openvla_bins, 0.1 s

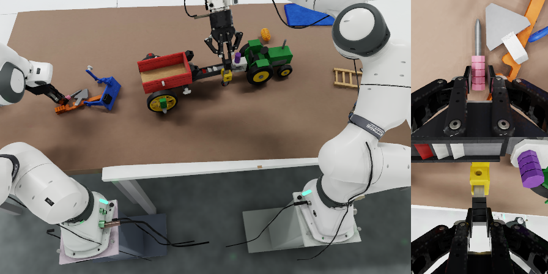R 76 -270 989, 17 89 42, 96 -24 12, 21. L -541 -145 1063, 17 27 95, 72 63 -31, 26. Camera 914, 0 -44 -90

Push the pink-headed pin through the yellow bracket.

128 128 128 128 128 128 0 128 128 128 128 128 128 77
